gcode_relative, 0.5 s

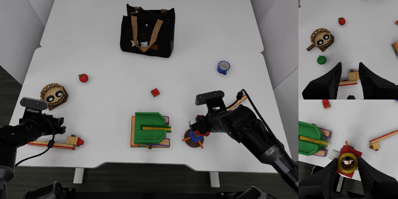R 242 -190 199, 34 9 -94, 27 -96 0, 42. L 241 321 180, 57 -11 -81, -19 -98 0, 35. Camera -3 -9 848, 44 1 -90, 3 -100 0

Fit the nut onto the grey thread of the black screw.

T1 G91 G1 X1.6 Y0.4 Z-12.7 A0.0 B0.0 C0.0 S0.0
T2 G91 G1 X0.0 Y0.0 Z0.0 A0.2 B-0.5 C0.0 S35.8
